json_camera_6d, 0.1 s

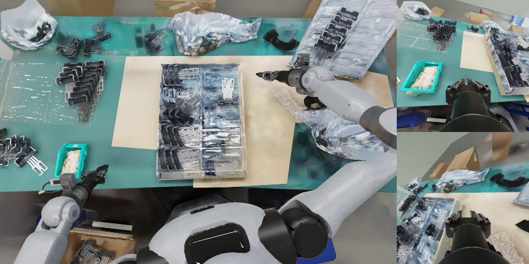R 279 -260 1174, -49 -26 83, 87 -15 47, 34. L -376 139 1069, 16 -37 92, 98 -6 -19, 11. Camera 1148, 0 -29 -96
{"right": {"position": [0.279, -0.260, 1.174], "rotation": [-0.004, -0.954, -0.300, 0.871, -0.150, 0.468], "gripper": 0.034}, "left": {"position": [-0.376, 0.139, 1.069], "rotation": [-0.124, -0.928, -0.351, 0.980, -0.059, -0.190], "gripper": 0.011}}

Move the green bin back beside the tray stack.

{"right": {"position": [0.295, -0.263, 1.164], "rotation": [0.014, -0.937, -0.350, 0.866, -0.163, 0.472], "gripper": 0.055}, "left": {"position": [-0.443, 0.139, 1.052], "rotation": [-0.106, -0.905, -0.411, 0.991, -0.062, -0.120], "gripper": 0.029}}
